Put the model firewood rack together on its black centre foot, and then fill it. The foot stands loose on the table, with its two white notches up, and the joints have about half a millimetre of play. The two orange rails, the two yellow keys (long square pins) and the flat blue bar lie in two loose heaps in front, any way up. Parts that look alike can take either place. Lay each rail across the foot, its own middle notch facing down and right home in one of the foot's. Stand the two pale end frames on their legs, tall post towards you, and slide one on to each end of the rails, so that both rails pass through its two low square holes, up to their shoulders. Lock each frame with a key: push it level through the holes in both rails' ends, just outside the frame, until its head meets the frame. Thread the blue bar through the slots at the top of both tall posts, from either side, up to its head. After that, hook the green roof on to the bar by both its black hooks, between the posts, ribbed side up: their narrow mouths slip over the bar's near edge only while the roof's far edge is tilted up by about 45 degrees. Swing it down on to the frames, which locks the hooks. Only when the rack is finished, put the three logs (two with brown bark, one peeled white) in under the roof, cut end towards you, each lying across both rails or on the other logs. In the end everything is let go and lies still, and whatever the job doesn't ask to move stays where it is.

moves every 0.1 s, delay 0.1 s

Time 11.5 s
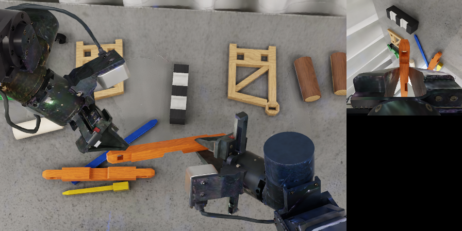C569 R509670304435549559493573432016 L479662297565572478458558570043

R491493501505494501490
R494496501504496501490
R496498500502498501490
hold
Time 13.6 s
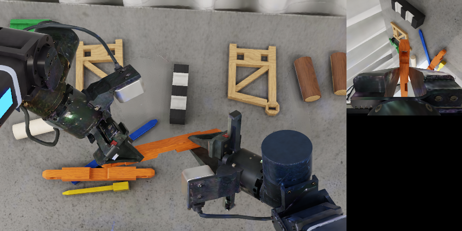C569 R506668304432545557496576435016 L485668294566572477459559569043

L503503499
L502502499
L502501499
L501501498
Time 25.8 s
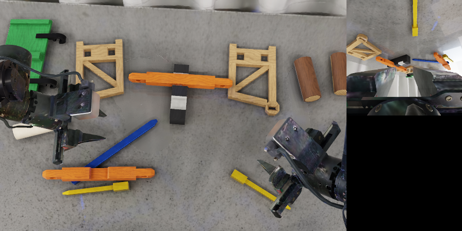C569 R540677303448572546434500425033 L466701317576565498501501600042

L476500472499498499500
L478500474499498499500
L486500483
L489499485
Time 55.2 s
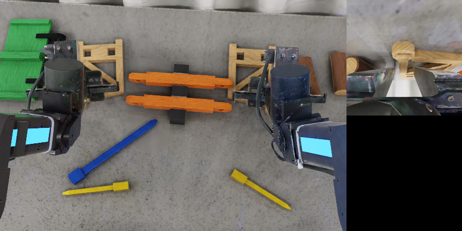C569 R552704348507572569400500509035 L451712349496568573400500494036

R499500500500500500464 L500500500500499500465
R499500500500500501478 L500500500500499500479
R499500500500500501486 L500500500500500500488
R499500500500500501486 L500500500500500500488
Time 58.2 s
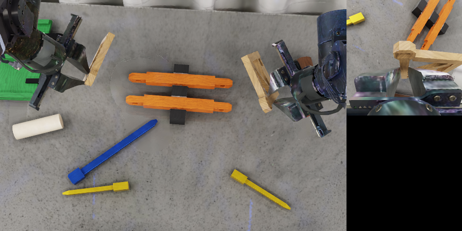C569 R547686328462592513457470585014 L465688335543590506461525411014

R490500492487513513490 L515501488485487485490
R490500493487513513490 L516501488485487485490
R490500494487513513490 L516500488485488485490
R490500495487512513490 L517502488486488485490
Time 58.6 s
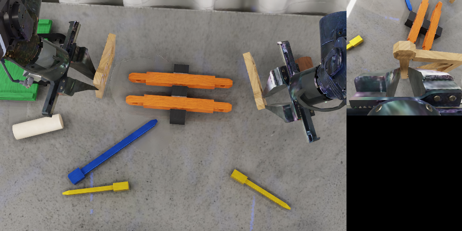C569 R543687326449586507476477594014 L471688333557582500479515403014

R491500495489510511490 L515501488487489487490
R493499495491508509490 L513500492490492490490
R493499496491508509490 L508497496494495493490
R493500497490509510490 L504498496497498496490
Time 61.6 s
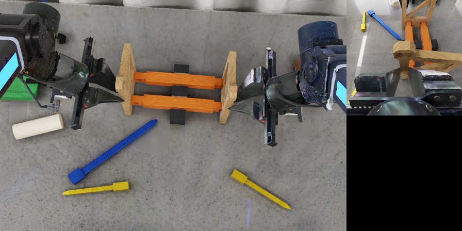C569 R527689324426568503507504600014 L482688329569572497494502400014

R492501502 L510500499
R494501502 L508500499
R493501501 L508500499
R494501501 L507500500
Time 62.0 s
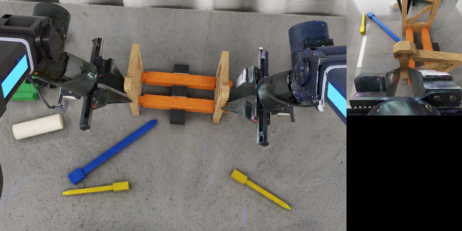C569 R524689324426568503507504600014 L486689329569572497494502400014

R497501501 L507500500
R498500501 L507501500
L505501499
R498500501 L503501499
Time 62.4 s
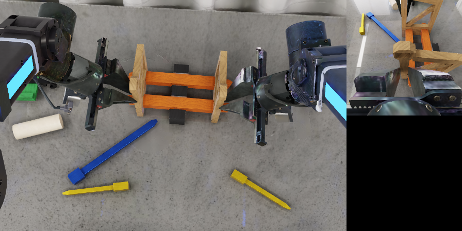C569 R523689324427568503507504600014 L488688329569572497494501400014

R498500500 L503500499
L503500499
L503501499
L503501499
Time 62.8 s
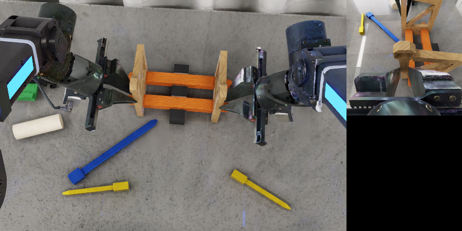C569 R523689325427568503508504600014 L488688329569572497494502400014

L503500499
L502500499
L502500499
hold
R500500501500499499516 L501500499500500500518
R500500501500499499516 L500500500500500500517
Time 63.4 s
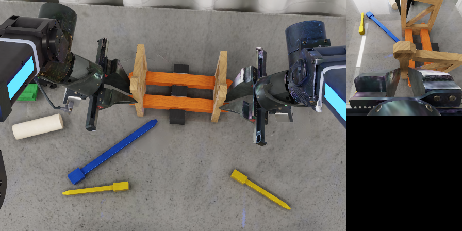C569 R523689325427568503508503600015 L488689329569572497494502400015

R500501500500500500514 L500500500500500500514
R501503497 L495501502
R502502499 L495501502
L496501501
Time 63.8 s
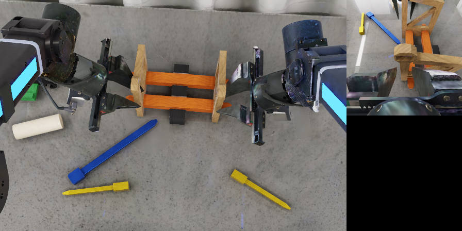C569 R522689325427568503506503600029 L489688328570572497493502400030

L498501500
R504495499 L495495501
R507488498 L492488501
R510481499 L489481501
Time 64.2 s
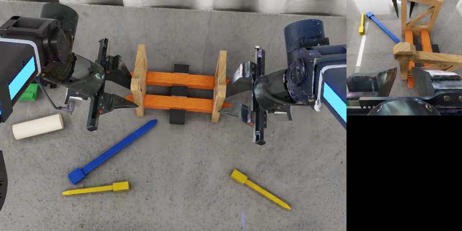C569 R523688324427568503507504600029 L488688329569572497494502400030

R511477500 L489479500
R506485499 L493487499
R502494498 L498495499
R499499499
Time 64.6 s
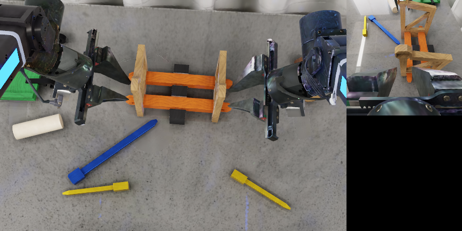C569 R527682325427569503508503600029 L485682329569572497494502400030

hold
hold
hold
hold
R503488492502498500505 L496513501500501506500
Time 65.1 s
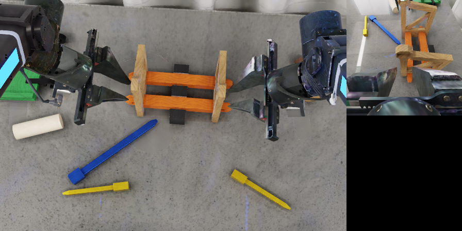C569 R527682324427568503507503600029 L485681329569572497494502400030

R508478484503496501505 L492525502500501512500
R506469480504495502500 L493533507500501513500
R501468478504495502500 L497533512500500512500
R497480484502496501500 L499521509500500507500
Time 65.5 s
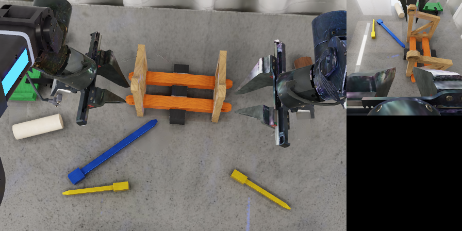C569 R529674319426567502503500600033 L483690331559580497492502400030

R486484489503495502500 L501516504499499504500
R477485489503495502500 L503516502
R481486493503496502500 L503513501
R476490499503497502500 L504513500
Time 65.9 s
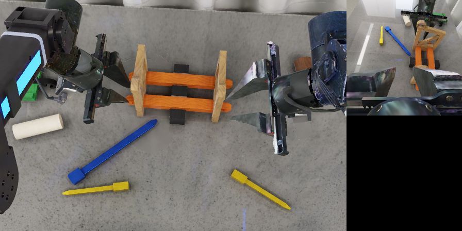C569 R523667314425566500496496600033 L484696333555583497492502400030

R471496503502498501500 L505513501
R473497503 L504513500
R486498503518484499500 L502509499
R500501503533471498500 L500505499
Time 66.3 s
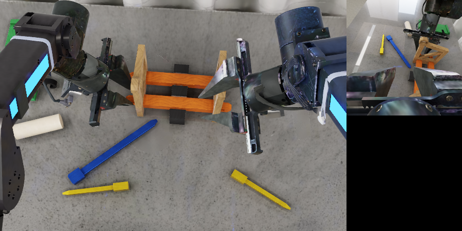C569 R513665314423564498490491599033 L485699333555583497492502400030

R503501503544462497500 L499505499
R502503501546459497500 L499505499
R502502501547458497500 L499505498
R502502501548458497500 L499504499
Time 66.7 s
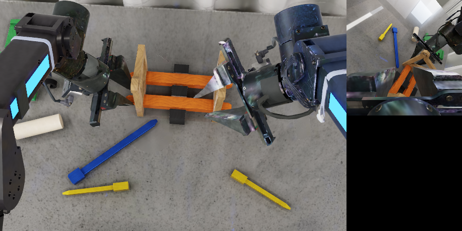C569 R514665316426567497450448569033 L485700333555583497492502400030

R502502502548458497500 L499503499
R501502502548458497500
R501501502549458497500
R501501502549458497500
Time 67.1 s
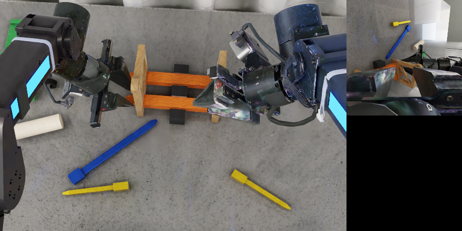C569 R513665318428570498430428499033 L485700333555583497492502400030

R501500503549457498500
R500499503549457498500
R500499502549457498500
R500500502548457498500
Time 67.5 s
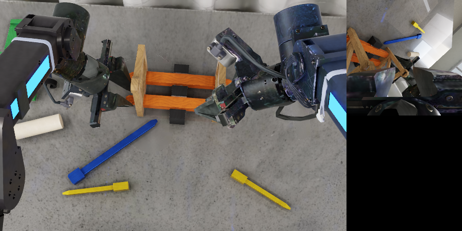C569 R512664319430571502449452429033 L485700333555583497492502400030

R489506493533470501500
R478511484518482504500
R477510485508491506500
R476509487507493506500
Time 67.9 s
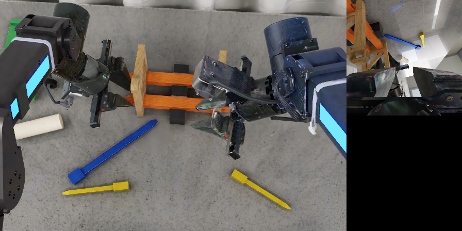C569 R507667315428570503478480405033 L485700333555583497492502400030

R475511486507493505500
R472514483507492505500
R472517483507492505500
R474520485507492506500
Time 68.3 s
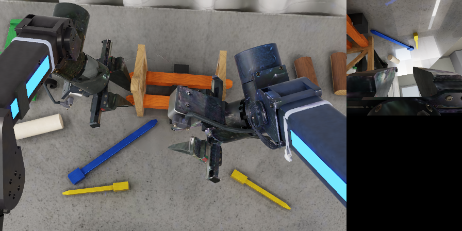C569 R498672307425566500488487402033 L485700333555583497492502400030

R476523486506493505500
R477526486506493505500
R477527488506493505500
R480526490505494505500
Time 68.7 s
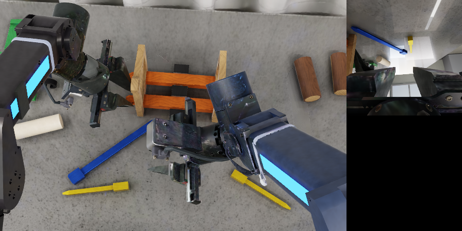C569 R489682301423563497498494400033 L485700333555583497492502400030

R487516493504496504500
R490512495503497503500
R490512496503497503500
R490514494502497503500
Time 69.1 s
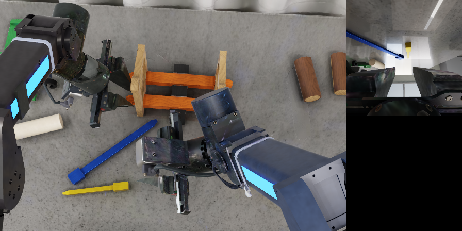C569 R485689298421561496503499400033 L485700333555583497492502400030

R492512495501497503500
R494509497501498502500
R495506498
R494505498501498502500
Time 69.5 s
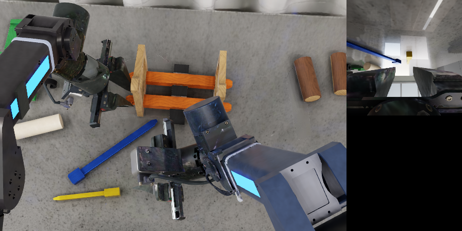C569 R482694296420560495507500400033 L485700333555583497492502400030

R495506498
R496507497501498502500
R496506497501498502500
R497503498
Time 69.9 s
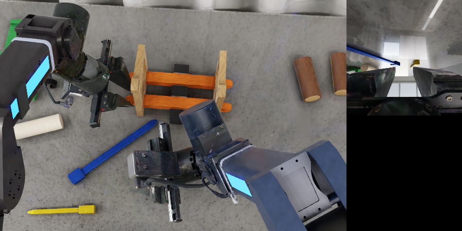C569 R481697296420560494508501400033 L485700333555583497492502400030

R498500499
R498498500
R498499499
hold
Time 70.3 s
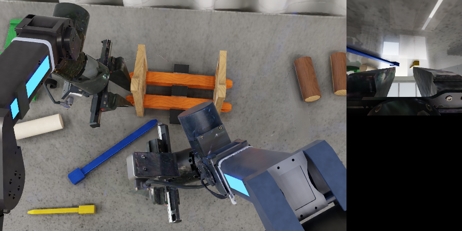C569 R480697295420559494509501400033 L485700333555583497492502400030

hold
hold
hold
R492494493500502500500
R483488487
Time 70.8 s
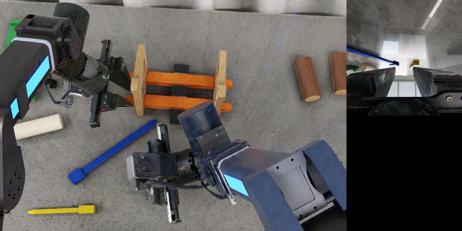C569 R480697295419559494509501400033 L485700333555583497492502400030

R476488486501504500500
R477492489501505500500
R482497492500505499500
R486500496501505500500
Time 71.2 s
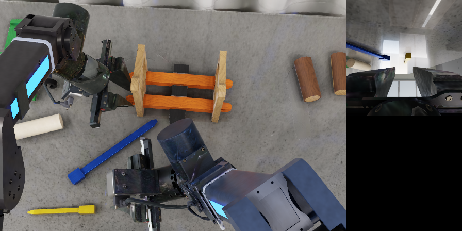C569 R472695287419558494507501400033 L485700333555583497492502400030

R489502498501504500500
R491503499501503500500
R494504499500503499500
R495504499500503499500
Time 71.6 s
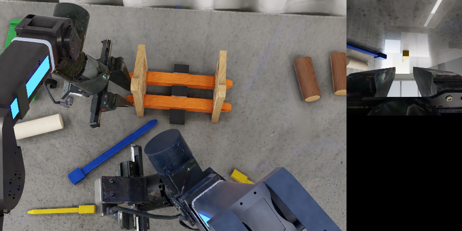C569 R468695285419558497505501400033 L485700333555583497492502400030

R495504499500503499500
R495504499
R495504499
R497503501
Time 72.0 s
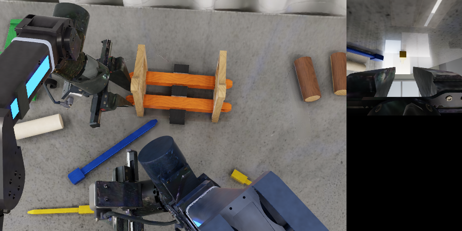C569 R466696283419558497504500400033 L485700333555583497492502400030

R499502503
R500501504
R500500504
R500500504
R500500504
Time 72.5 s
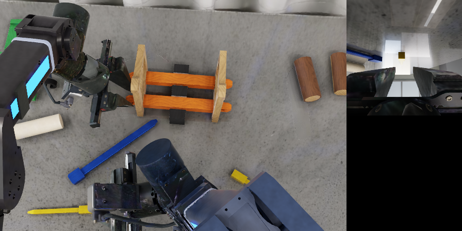C569 R465697283419558497503500400033 L485700333555583497492502400030

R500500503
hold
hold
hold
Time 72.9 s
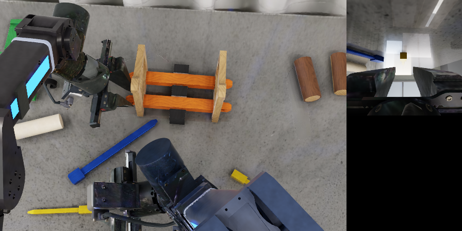C569 R465697284419559499502501400033 L485700333555583497492502400030

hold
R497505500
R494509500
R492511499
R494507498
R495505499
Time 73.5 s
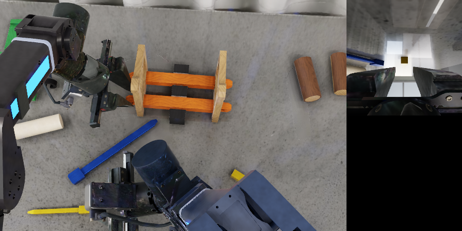C569 R463700284419559499502501400033 L485700333555583497492502400030

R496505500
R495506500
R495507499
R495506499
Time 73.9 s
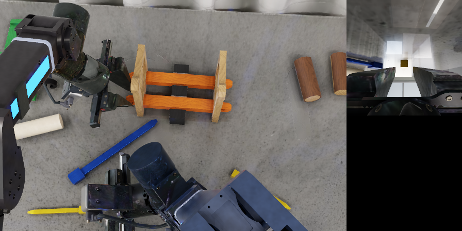C569 R462702284419559499502501400033 L485700333555583497492502400030

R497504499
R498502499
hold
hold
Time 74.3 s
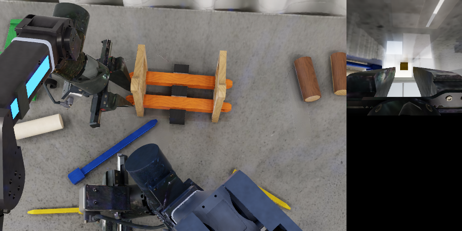C569 R461703284419559499502501400033 L485700333555583497492502400030

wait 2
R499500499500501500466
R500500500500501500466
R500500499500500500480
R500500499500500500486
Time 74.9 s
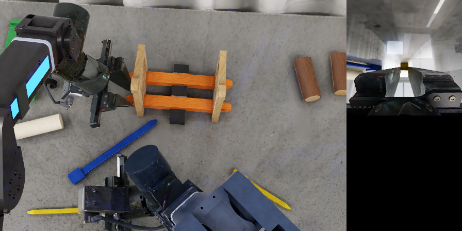C569 R460704284419559499501501400014 L485700333555583497492502400030

R500500499500500500486
R500500500500500500486
R503491499500501500490
R505482498500502500490
R513479498500508501490
R520480498501514501490
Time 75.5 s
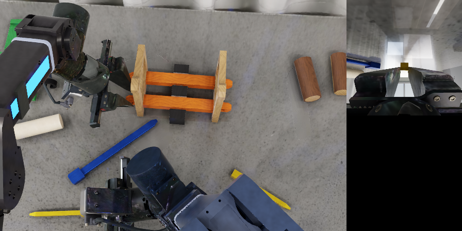C569 R463701282420559501499500400014 L485701333555583497492502400030

R528486497501519501490
R530486499502521502490
R531487502502522503490
R531487504503522503490
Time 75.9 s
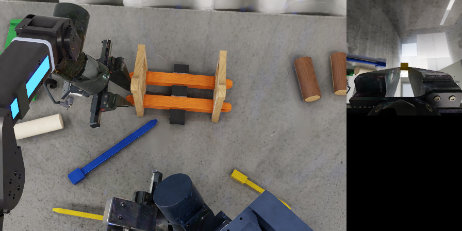C569 R475698279423561518477500403014 L485701333555583497492502400030

R532487506503523504490
R532488507503523504490
R532489511503523503490
R532489513503522503490
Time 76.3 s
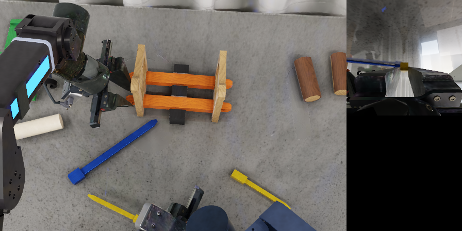C569 R489696278430560539451500413014 L485701333555583497492502400030

R534491515503522503490
R534493517503523503490
R535496520503523503490
R535497521502523503490
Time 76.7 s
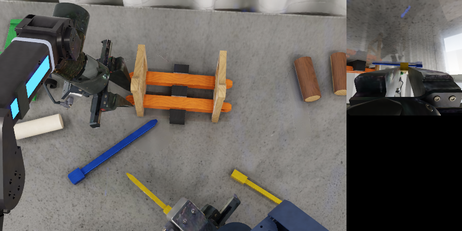C569 R503695282443559558429501430014 L485701333555583497492502400030

R536498523502522502490
R535499524502521502490
R523498517502514501490
R521499516502514501490
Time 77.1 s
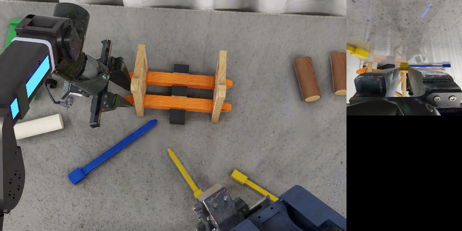C569 R516697288460559570413500450014 L485701333555583497492502400030

R522500517502514502490
R525500519502515501490
R515497512503509501490
R511498510502507501490
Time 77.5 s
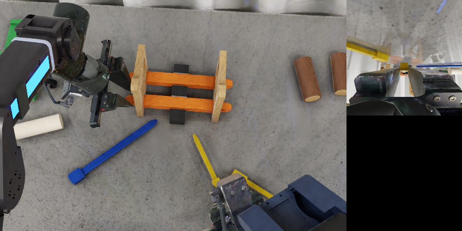C569 R523698293471558576407500464014 L485701333555583497492502400030

R512499510502507501490
R514499511502508501490
R512498508501507500490
R509497508502506501490
